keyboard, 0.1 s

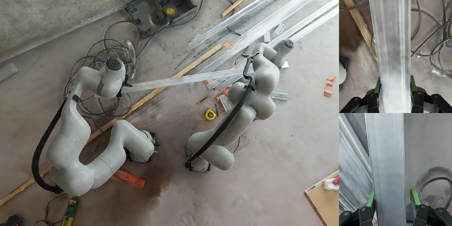R 650 1241 522, -5 100 -4, 22 -3 -98, 61. L -315 1033 304, -24 97 -6, -22 1 98, 49. Camera 1303, 0 99 16, 100 0 0

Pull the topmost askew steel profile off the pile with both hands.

R> x31 L> x20
